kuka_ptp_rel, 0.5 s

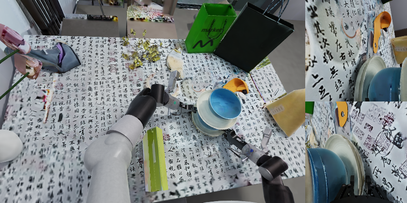R joints -32 11 24 -116 96 38 -28, 353 -307 27, 76 22 -61, -51 -39 -77, 23. L joints -56 0 71 -35 -99 53 -13, 462 -157 32, -5 -82 -57, -22 -55 80, 23. Camera 156 206 794, 42 -20 -88, -10 -98 17

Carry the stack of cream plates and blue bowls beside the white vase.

R: PTP_REL {A1 0.04, A2 -0.05, A3 -0.05, A4 0.00, A5 -0.08, A6 0.02, A7 -0.09}
R: GRIP(11.0)
L: PTP_REL {A1 0.19, A2 0.18, A3 -0.10, A4 -0.38, A5 -0.04, A6 -0.12, A7 0.04}
L: GRIP(10.2)
